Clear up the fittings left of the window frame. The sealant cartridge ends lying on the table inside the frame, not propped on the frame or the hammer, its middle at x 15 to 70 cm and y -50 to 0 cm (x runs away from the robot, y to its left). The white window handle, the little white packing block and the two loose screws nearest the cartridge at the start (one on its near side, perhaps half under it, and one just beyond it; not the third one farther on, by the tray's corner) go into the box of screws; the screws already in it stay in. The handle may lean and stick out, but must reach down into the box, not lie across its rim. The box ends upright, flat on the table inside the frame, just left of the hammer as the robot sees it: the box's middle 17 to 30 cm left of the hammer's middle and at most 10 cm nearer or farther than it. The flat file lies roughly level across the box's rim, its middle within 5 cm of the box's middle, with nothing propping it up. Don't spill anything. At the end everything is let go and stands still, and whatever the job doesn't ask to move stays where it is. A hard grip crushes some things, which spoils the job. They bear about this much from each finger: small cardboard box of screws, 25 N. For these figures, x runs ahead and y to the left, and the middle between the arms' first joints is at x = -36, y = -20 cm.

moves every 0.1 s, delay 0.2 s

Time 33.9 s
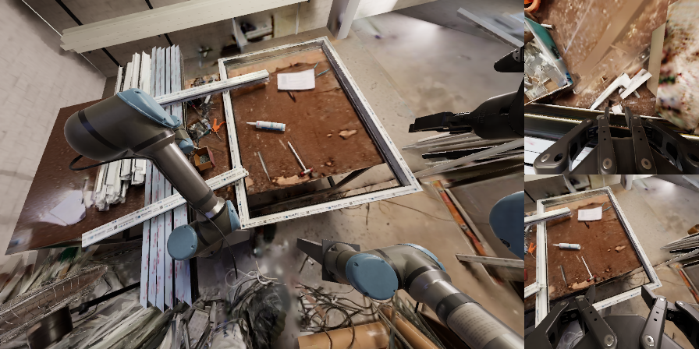C568 R599587312508588548599498487087 L354720385478598504530510405034

L499502501
L500503501
hold
L500502501
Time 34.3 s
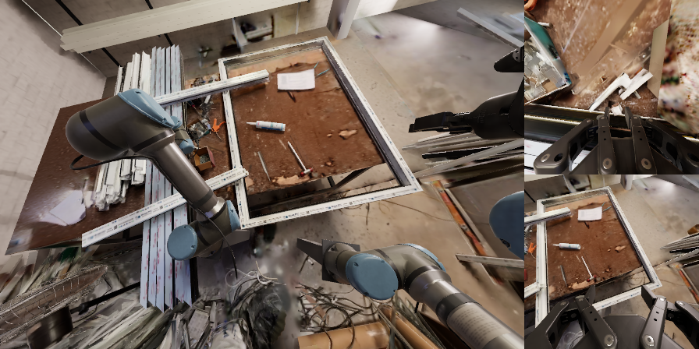C568 R599587312508588548599498487087 L354721385478598504530510405034

L499502501
L499502501
L499502500
L499502500
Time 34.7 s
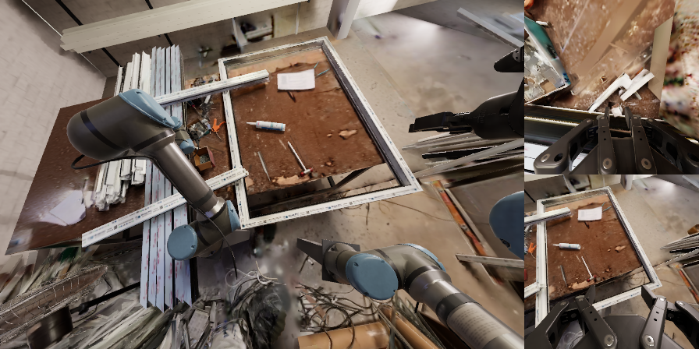C568 R599587312508588548599498487087 L354722385478598504530510405034

L499503500
L500503500
L500502501
L499501501
